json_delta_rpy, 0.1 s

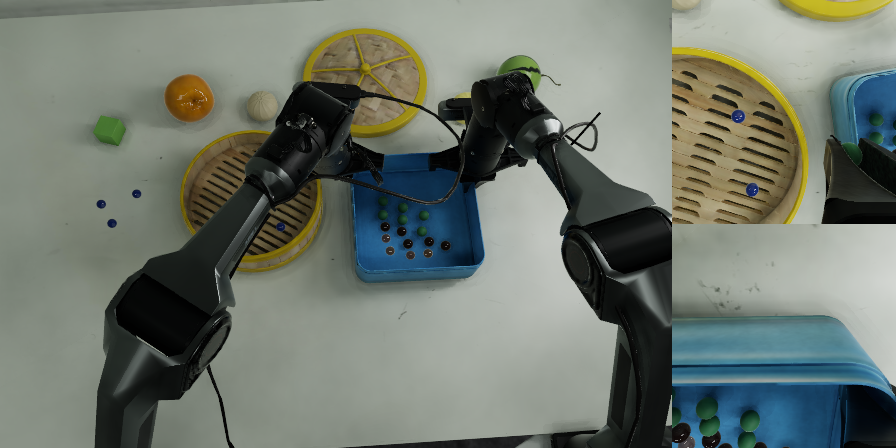R 423 -196 26, -8 0 -100, -2 -100 1, 3. L 419 20 114, 20 -8 -98, -22 -98 4, 15. Camera 56 34 855, 35 -1 -94, -7 -100 -1

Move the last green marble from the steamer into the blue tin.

{"right": {"grip": 0.00}, "left": {"position": {"x": -2.1, "y": -14.5, "z": -1.7}, "rotation": {"roll": -0.7, "pitch": -0.8, "yaw": 1.3}, "grip": 0.09}}
